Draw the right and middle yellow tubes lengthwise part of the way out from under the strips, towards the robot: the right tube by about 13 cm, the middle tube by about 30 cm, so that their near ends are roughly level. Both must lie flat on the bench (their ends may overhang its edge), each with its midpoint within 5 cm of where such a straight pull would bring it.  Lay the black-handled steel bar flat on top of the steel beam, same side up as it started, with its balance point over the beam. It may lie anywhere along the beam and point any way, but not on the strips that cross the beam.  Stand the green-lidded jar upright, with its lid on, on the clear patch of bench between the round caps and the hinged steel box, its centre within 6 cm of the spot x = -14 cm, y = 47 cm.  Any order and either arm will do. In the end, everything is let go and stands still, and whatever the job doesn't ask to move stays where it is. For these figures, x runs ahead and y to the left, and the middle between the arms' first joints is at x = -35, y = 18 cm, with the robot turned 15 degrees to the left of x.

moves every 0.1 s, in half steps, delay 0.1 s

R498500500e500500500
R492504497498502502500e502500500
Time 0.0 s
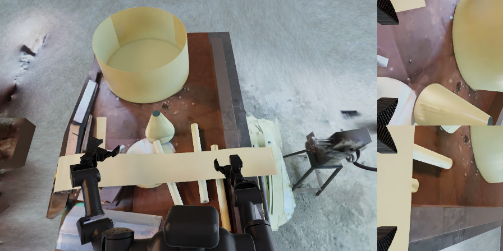C562 R554817360486561578599501517105e571774228 L384812381527559576594502466106e405760257

R485508492495504505500e504500501
R478512487493504507500e506498499
R472514482491506507500e508498499
R465518475489506508500e510498500
R460520468487506508500e510498500
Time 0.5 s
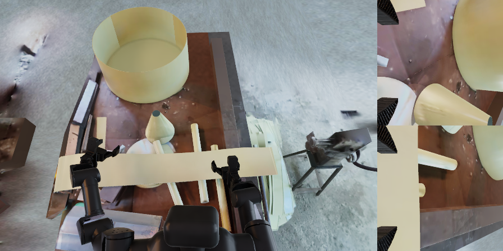C562 R549820356487565575599508511105e572774228 L384812381527559576594502466106e405760257

R458524457483506508500e510498500
R451526448481504507500e512498500
R452528440479502505500e514496500
R452528430475500504500e514496500
R453524424473498502500e512496500
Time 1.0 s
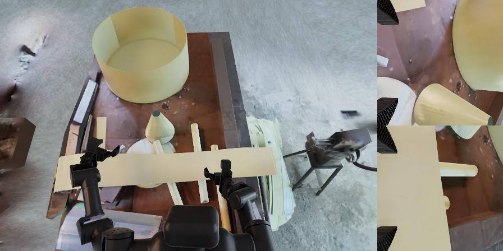C562 R538827343486576563599515504105e575773228 L384812381527559576594502466106e405760257

R457518423476496500500e512496500
R461514421476492500500e514496498
R465510420476492498500e514496500
R473506423480492497500e512496498
R476504428482490495500e510496498
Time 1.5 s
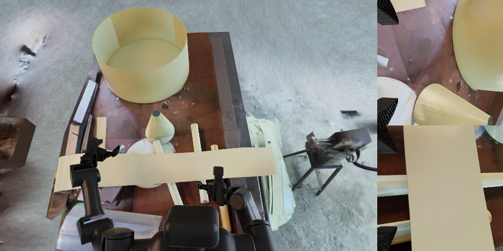C562 R528830323484588544599516504105e578772229 L384812381527559576594502466106e405760257

R482502433482488495500e510498500
R484498443484488498500e508498501
R492498456488492496500e506498501
R497498469492494497500e506498499
R495498481e504498499
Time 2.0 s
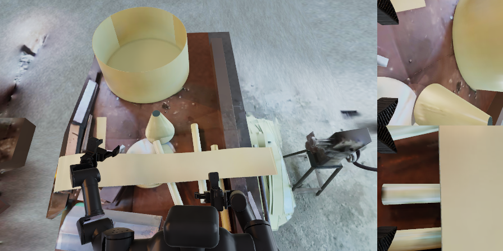C562 R525830308484594530599514510105e580772229 L384812381527559576594502466106e405760257

R499500494e502500498
hold
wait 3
R500524502500500500487
R503548507500500500487
R505566507498500500471e522494513
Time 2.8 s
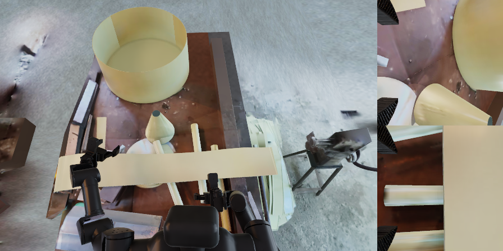C562 R524833308483594530598514511101e581772229 L384812381527559576594502466106e405760257

R505568509498500498476e521496519
R505552509498498498484
R499542508500498500494
R498536512
R497532508
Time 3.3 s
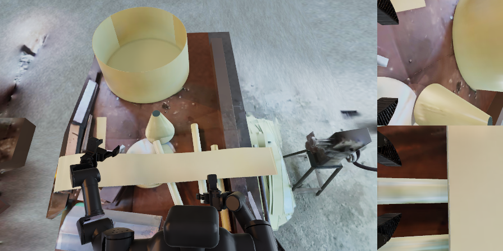C562 R525847310483594529598514511074e584771232 L384812381527559576594502466106e405760257

R497522508
R497518508
R497516508
R497516508
R495514507
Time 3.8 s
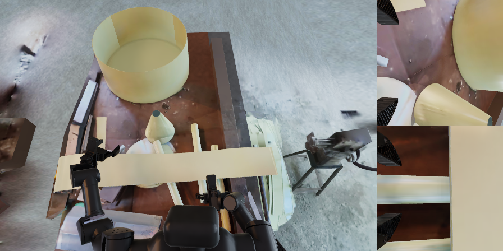C562 R524853311483594529598514511074e584771233 L384812381527559576594502466106e405760257

R495512507
R495512507
R497510508
R497504504500502500463
R497500504500502500463e505498509
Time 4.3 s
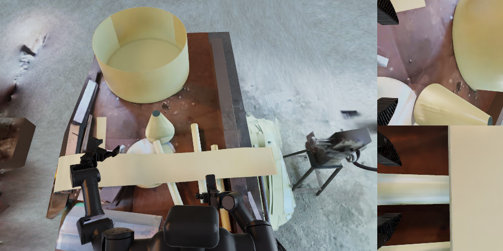C562 R524856312483594529598514511070e583772235 L384812381527559576594502466106e405760257

R498500502500500500471e507498509
R500500502500498500489
R502500502500500500489
R502500502500500500489
hold
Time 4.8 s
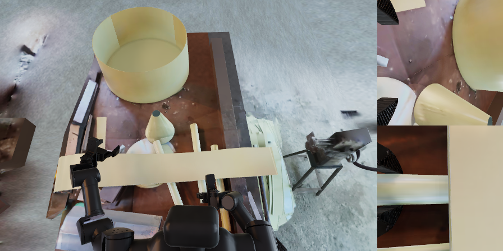C562 R523855312483594529598514511049e584771235 L384812381527559576594502466106e405760257

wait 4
R502496476
R505490452
R504494432
R505498426
R505500428
R503498424
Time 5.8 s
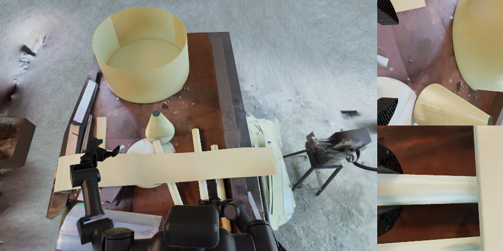C562 R525854300484594530598514511049e588768226 L384812381527559576594502466106e405760257

R504498422
R504500422
R502500421
R502498419
R502498419
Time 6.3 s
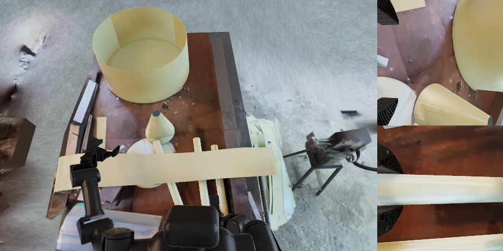C562 R527854283484594530598514511049e594761213 L384812381527559576594502466106e405760257

R502498419
R504498420
R504498420
R502500419
R502498419
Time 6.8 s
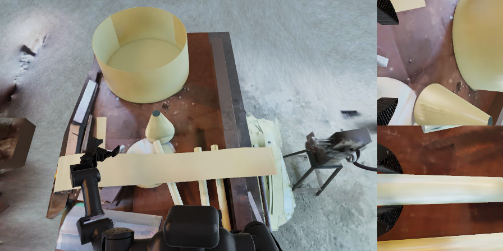C562 R529854265484594530598514511049e599752203 L384812381527559576594502466106e405760257

R502498419
R501498425
R502500434
R502500444
R501500454
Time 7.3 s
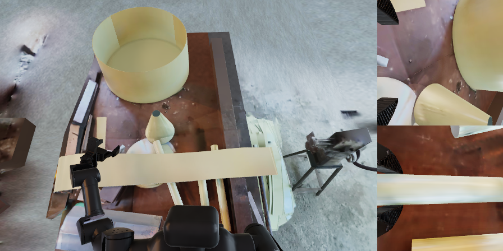C562 R531854249483594530598514511049e602744196 L384812381527559576594502466106e405760257

R499500464
R500500470
R500502476
R499502478
R499500480
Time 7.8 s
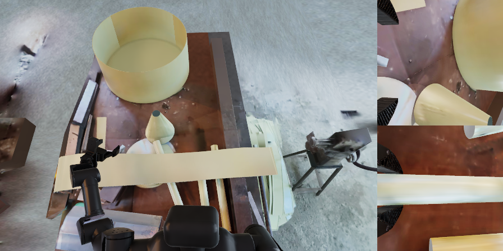C562 R532855242483594530598514511049e603741194 L384812381527559576594502466106e405760257

R499500480
R499500480
R498500484
R498500490498500500526
R497498493500500500526
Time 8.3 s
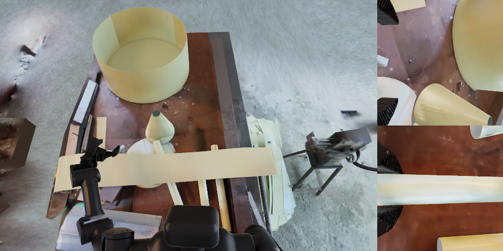C562 R532855239483594529598514511050e603740193 L384812381527559576594502466106e405760257

R497498495500500500521
R497498495498500500509
R496500497
R496498501
hold
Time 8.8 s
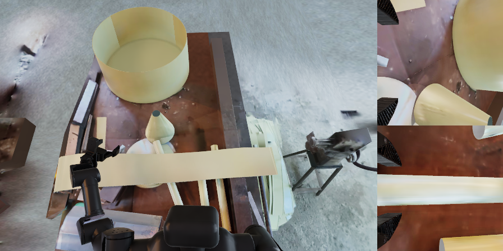C562 R532855238484594529598513511073e603739193 L384812381527559576594502466106e405760257

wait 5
R500478514
R498456526
R499434548
R499422559
R507442574507500495500
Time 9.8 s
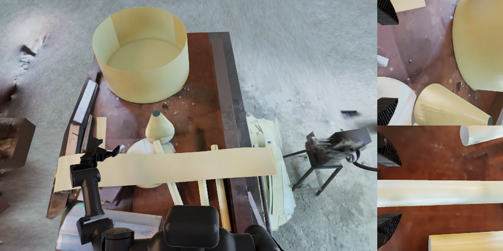C562 R531845244484595527598514511073e605739194 L384812381527559576594502466106e405760257

R515470577510500487500
R515484575510500485500
R514490579510500485495
R518498580510500485495
R518500582510500485500
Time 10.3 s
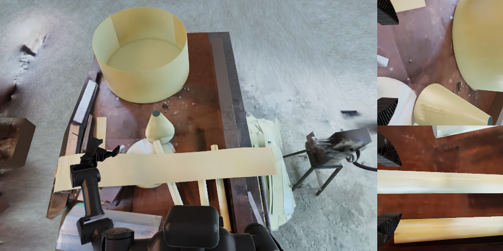C562 R535839261495594533599501512072e603745199 L384812381527559576594502466106e405760257

R521502578509500483500
R520502580511500483500
R520502580510502485500
R521502578509502483500
R520502580511500483500
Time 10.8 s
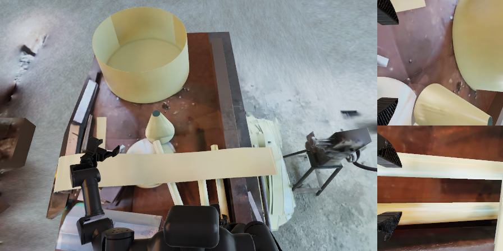C562 R540839279509591540598486511069e597756206 L384812381527559576594502466106e405760257

R520502580510500485500
R522502572508500485495
R517500563508500487495
R514500553506500489500
R512500542505500491500
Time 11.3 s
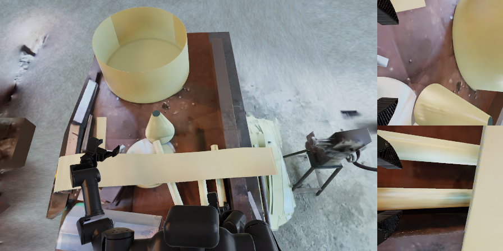C562 R544840296520586546596473510065e591764215 L384812381527559576594502466106e405760257

R507500533505500493500
R509502524503500494500e481512507
R505502519503500494500e479510503
R508500517
R508502517501500496500
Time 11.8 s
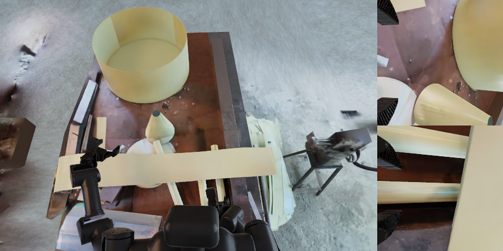C562 R546840303524584549594467509065e587767218 L384812381527559576594502466106e405760257

R508500517501500496500
R506500517503500496500
R504500515
R503502509e488504498
R501502504e488504496
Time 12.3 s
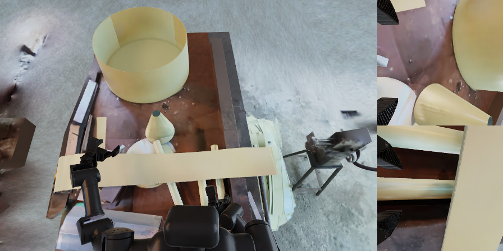C562 R547840306526582550593465509065e586768220 L384812381527559576594502466106e405760257

hold
hold
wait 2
R509522505500502498500
R517542511499504496500
R511532508
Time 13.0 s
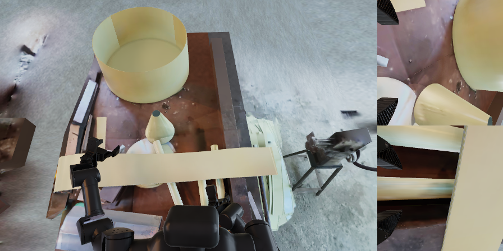C562 R548843307528582550593464508065e585768220 L384812381527559576594502466106e405760257

R506526513
R506528517
R508528515
R506520513
R506516511
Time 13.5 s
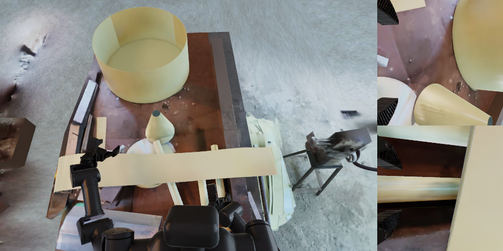C562 R550851310529583549593464507065e585769224 L384812381527559576594502466106e405760257

R506514511
R506512511
R504512511
R505512509
R505512509
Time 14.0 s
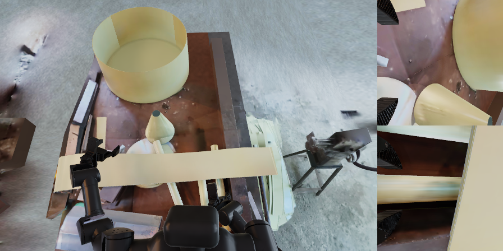C562 R552854312529583549593464507065e585770225 L384812381527559576594502466106e405760257

R503508507
R501502504502498500470
R499500504502498500470
R500500502500500498478
R498500500500500500490
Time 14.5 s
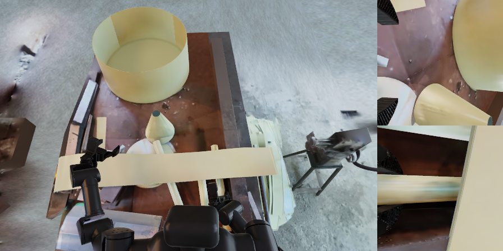C562 R552855313528582549593463507047e585770226 L384812381527559576594502466106e405760257

R498500500500500500489
R498500500500500500489
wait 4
R500494476
R499490451
R500494431
R503498428
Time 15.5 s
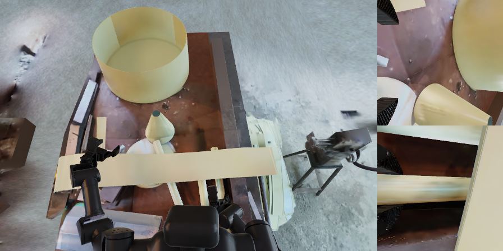C562 R552854307528582549593464507047e586768222 L384812381527559576594502466106e405760257

R505500428
R504500432
R505498440
R504498448
R504500460
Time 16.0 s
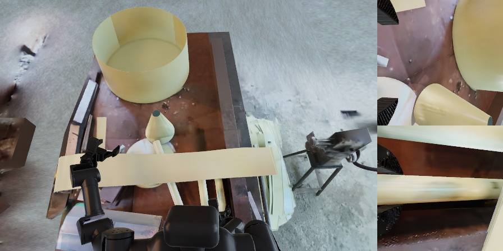C562 R552854290528582549593464507047e590763211 L384812381527559576594502466106e405760257

R502500470
R504500476
R503500480
R505500482
R504500484
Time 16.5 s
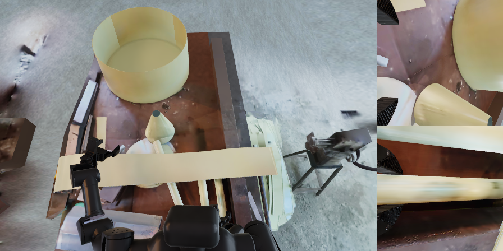C562 R552855283528582549593464507047e592760207 L384812381527559576594502466106e405760257

R504500486
R502500486
R502500488
R503498492500500500518
R505498497500500500518
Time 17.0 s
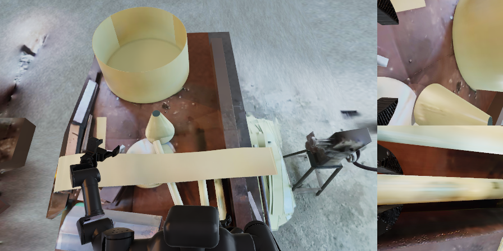C562 R552855281528582549593464507047e592759206 L384812381527559576594502466106e405760257

R504498501500500498515
R504500501500500498506
hold
hold
hold
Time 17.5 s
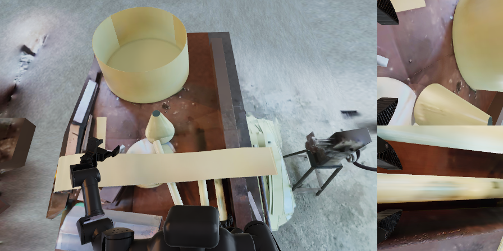C562 R552854280529582549593463507063e592759206 L384812381527559576594502466106e405760257

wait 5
R490476500
R482450499
R473420502497500506500
R477400503495500507500
R517402511490500511500
R553416510483500516500
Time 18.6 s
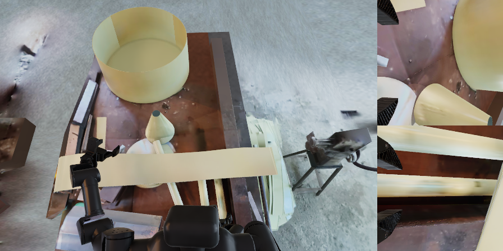C562 R548836280524587544594469510063e595755204 L384812381527559576594502466106e405760257

R583452512486502510494
R586482507491502507494e546454489
R582500492489502506500e548448489
R553498494493502503500
R555498496493500503500
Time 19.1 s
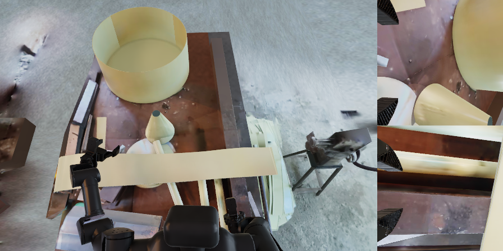C562 R565830280517592535597478512058e605746202 L384812381527559576594502466106e405760257

R560502489488500510500
R584502492489500506500
R557502494493500503500
R556502492491502503495
R560504489489502508495
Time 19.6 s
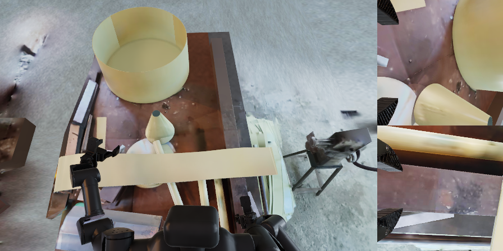C562 R578831279510596528598486513058e614736203 L384812381527559576594502466106e405760257

R582504492489500506500
R556502492491500503500
R551504496491500503500
R547510495491500507500
R557508498491502503500
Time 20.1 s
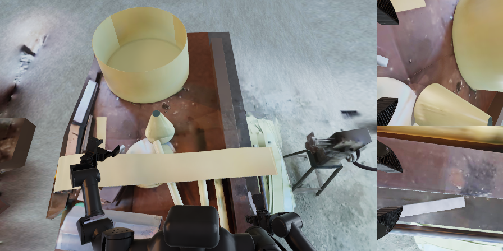C562 R592832277503598520599494514054e620728205 L384812381527559576594502466106e405760257

R545508497493500503500
R535506497495500503500
R529506496496500501500
R522504499496500501500
R520504501
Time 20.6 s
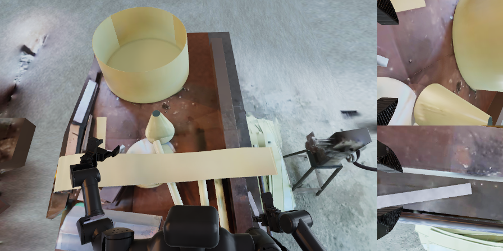C562 R601834277500599515599498514054e623724208 L384812381527559576594502466106e405760257

R518504501498500502500
R514504498498500502500
R516504500496500501500
R514504500
R510500501
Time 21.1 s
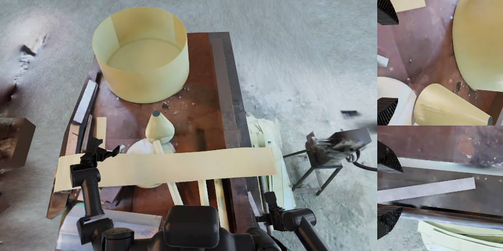C562 R605835276498599512599500514054e624723209 L384812381527559576594502466106e405760257

hold
hold
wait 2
R500500500500500500493e495508495 Le500500500
R500500500500500500493e489518490 Le500500500
R502508484498496502495
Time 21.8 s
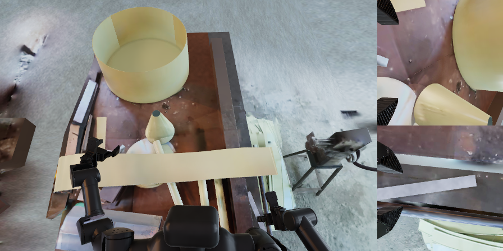C562 R606835276499599511599500514050e624723210 L384812381527559576594502466106e405760257

R502508484e494504489 Le500500500
R507514465494492499500
R504510476496494499500e492504487 Le500500500
R500504484e486516486 Le500500500
R504514470494494499500
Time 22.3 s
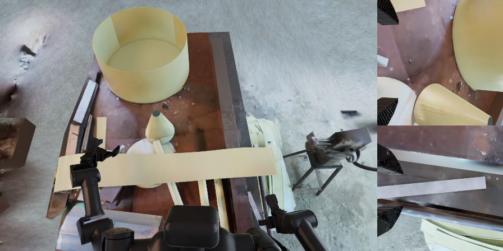C562 R607837272498600509598500519047e623723207 L384812381527559576594502466106e405760257

R506514475496494499500e495500491 Le500500500
R501508480e490510488 Le500500500
R507514467494492499500
R506514475496494499500e495500491 Le500500500
R507516465492494499500
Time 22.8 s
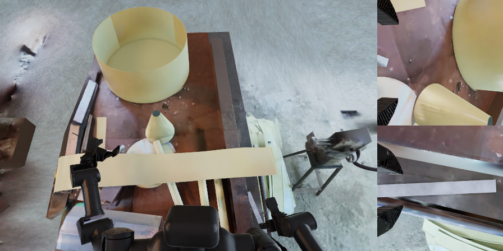C562 R609840267498600507597500525047e622724205 L384812381527559576594502466106e405760257

R506538473494496499495
R506554475496496497495
R502554476
R498534486
R499530494
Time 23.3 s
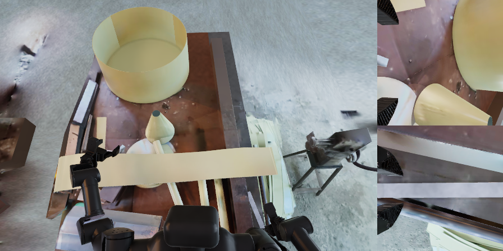C562 R610850261499600504596500528043e622726207 L384812381527559576594502466106e405760257

R500528500
R500528498
R500522500
R498518500
R498512500
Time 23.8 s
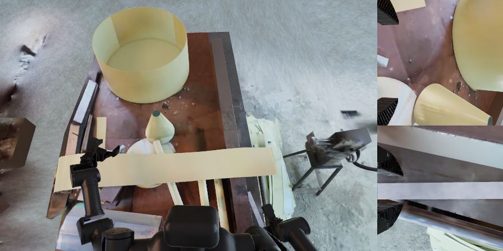C562 R610856261499600504596500527043e621729208 L384812381527559576594502466106e405760257

R500512498
R500514500
R498516500
R498514500
R498508498498498502469
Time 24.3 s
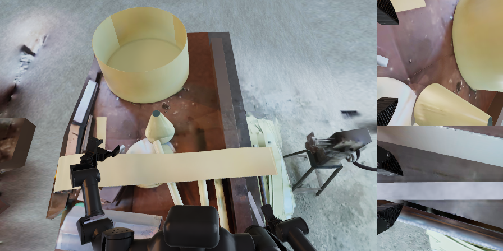C562 R610859261499600504596500528043e621731209 L384812381527559576594502466106e405760257

R498504500498498502469
R500502502500500500477
R498502500500500500484
R498502500500500500484
R496502499500500500484
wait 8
R498478500500506500490
R500454502500512500490
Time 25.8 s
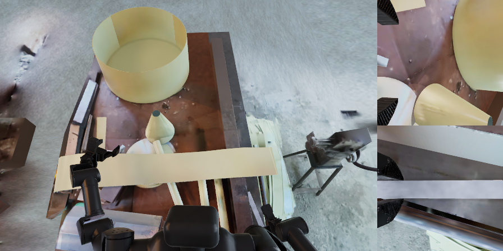C562 R610859261499600503596500528029e621731210 L384812381527559576594502466106e405760257

R502432516500516500490
R503422531500518498490
R503416547502520498490
R502412555504522499490
R502426557506518499490
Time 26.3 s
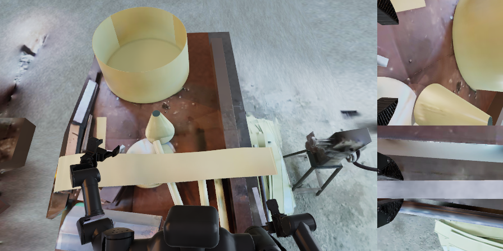C562 R610841264499600501599500512029e619730205 L384812381527559576594502466106e405760257

R503446547504514501490e506508515
R502472527502508500490e514492516
R509492509
R505500497
hold
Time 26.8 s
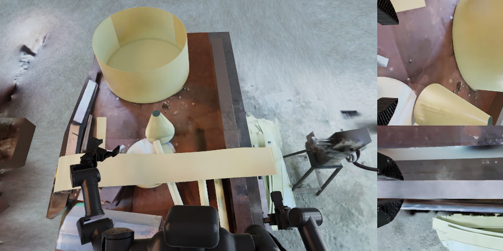C562 R610832272500600503600500504029e619732206 L384812381527559576594502466106e405760257

hold
hold
hold
hold
hold
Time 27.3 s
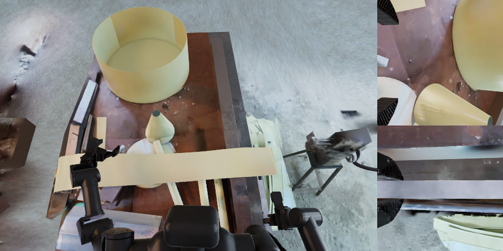C562 R610832271500600503600500504029e619732206 L384812381527559576594502466106e405760257

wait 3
R476500498
R452500497
R426502493e500502502
R422502492e509490505
R431502488
R430502483
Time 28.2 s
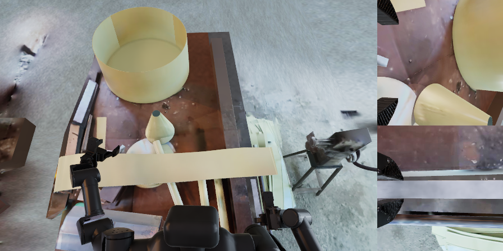C562 R597832271501600504600499503029e618734207 L384812381527559576594502466106e405760257

R430502492500498502490
R438502495e504502511
R450500495e506498511
R473500492
R477508491
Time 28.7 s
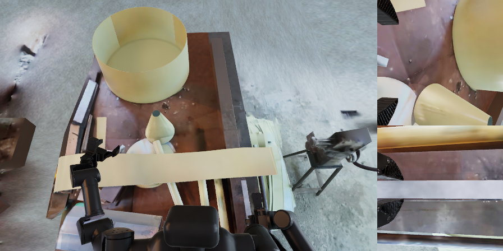C562 R584832270501600504600499504029e617736208 L384812381527559576594502466106e405760257

R478512497
R476514496
R481512495
R484510496
R490508497
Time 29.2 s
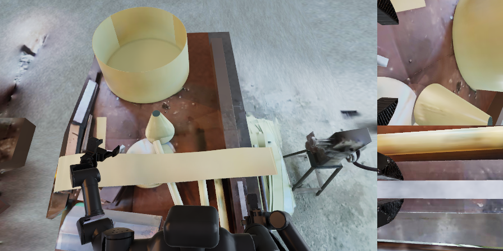C562 R580835269500600504600500505029e616738208 L384812381527559576594502466106e405760257

R494510497
R498514498
R497514495
R497508495498498502527
R497504495500498502527
